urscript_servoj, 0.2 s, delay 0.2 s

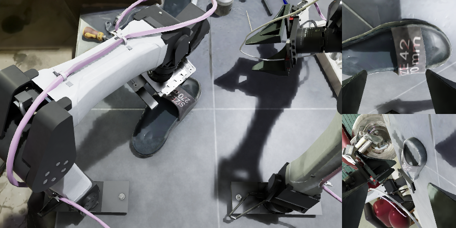R joints -19 114 76 -61 -64 1, 332 -182 124, 22 87 -44, -30 -37 -88, 86. L joints -39 101 78 -67 -14 -83, 246 35 96, 14 19 -97, 69 -72 -4, 87. Camera 1 -3 714, 29 4 -96, 1 -100 -4
servoj([-0.3269, 1.9898, 1.3216, -1.0608, -1.1128, 0.0212]) # right
rq_move(3) # right
servoj([-0.6841, 1.7714, 1.3551, -1.1667, -0.2393, -1.4533]) # left
rq_move(1) # left

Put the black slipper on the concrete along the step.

rq_move(0) # right
servoj([-0.7138, 1.8465, 1.4194, -1.1585, -0.2611, -1.5500]) # left
rq_move(0) # left
